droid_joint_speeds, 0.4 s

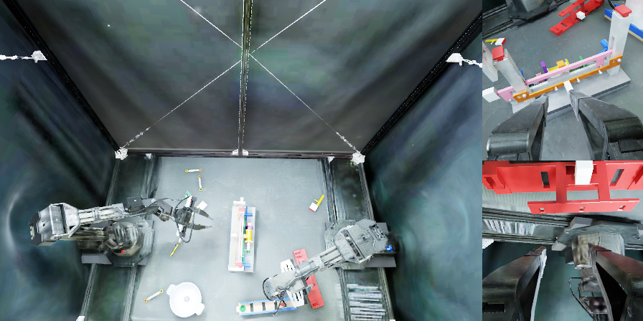R joints 25 16 13 10 102 10, -146 -257 117, 15 -66 -74, 97 25 -3, 39. L joints 25 -24 58 80 -33 -47, 42 114 193, -17 -91 -38, -93 28 -25, 20. Camera -219 19 1244, 45 -2 -89, 1 -100 2

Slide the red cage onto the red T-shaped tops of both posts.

[-0.06, 0.20, -0.13, -0.04, -0.07, -0.06, 0.37, 0.00, 0.00, 0.00, 0.00, 0.00, 0.00, 0.70]
